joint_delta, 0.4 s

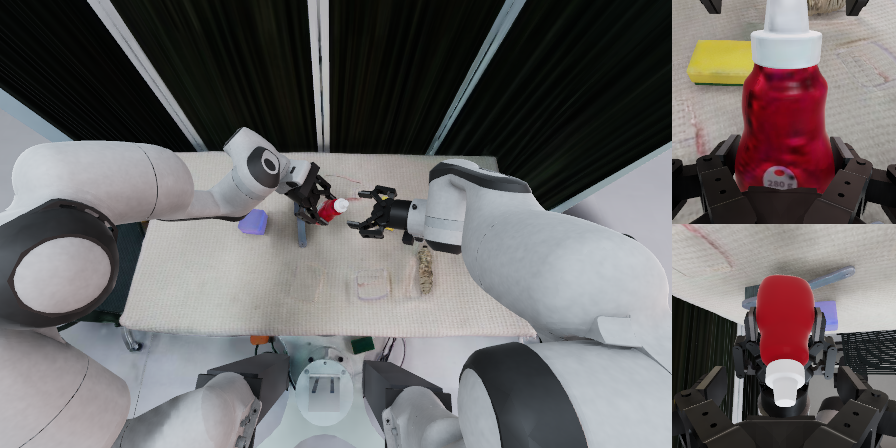R joints 24 13 -21 -139 95 117 -12, 505 -52 166, 25 87 -42, -96 28 0, 85. L joints 30 35 -42 -119 -31 134 78, 523 23 95, -21 -69 -70, -96 28 1, 67. Camera 189 -12 856, 36 1 -93, 7 -100 1

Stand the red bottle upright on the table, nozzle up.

R496503504501507497494500 L507508496508497493507460
